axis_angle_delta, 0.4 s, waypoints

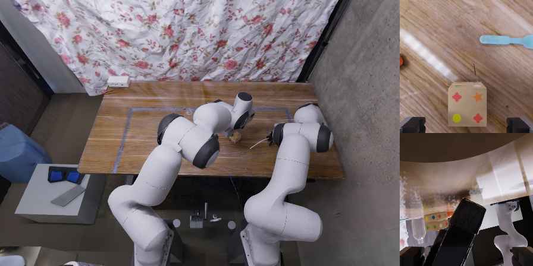R 499 -395 48, -27 96 -11, -95 -25 18, 76. L 528 -171 92, 0 1 -100, 64 -77 -1, 71. Camera -181 22 1128, 56 1 -83, 1 -100 -1

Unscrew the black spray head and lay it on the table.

right position: 0.0 0.1 0.3; rotation: 0.98 -0.18 0.07 0.7; gripper: 7.8
left position: 0.1 -0.1 -1.4; rotation: -0.82 -0.21 -0.53 0.1; gripper: 7.1
